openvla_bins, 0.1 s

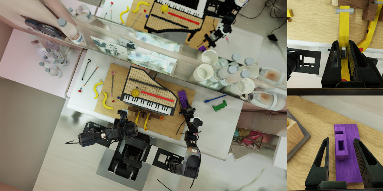R 261 43 1176, -25 -88 40, 96 -27 0, 35. L -115 153 1123, 9 -26 96, 98 20 -4, 13. Camera 1296, 0 -6 -100

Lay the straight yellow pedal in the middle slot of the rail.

128 128 128 128 128 128 90 140 128 131 136 128 131 0
